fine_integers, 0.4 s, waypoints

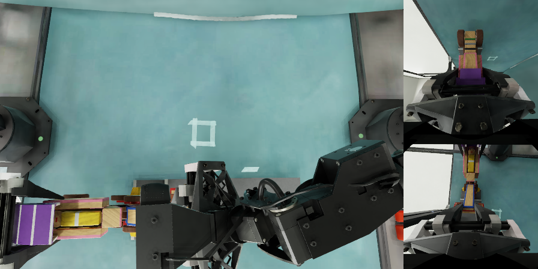R -171 37 243, -4 56 -83, 100 6 -1, 31. L -175 256 184, 3 -61 -79, 100 3 2, 63. Camera -131 8 668, 21 -1 -98, 0 -100 1
-17065,3656,24254,-18161,-19313,-5467,3074,-17508,25642,18407,18114,18518,-6026,6274

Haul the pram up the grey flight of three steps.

-16908,1380,26502,-18258,-19206,-5412,0,-17161,22613,19568,17774,18352,-6306,2142
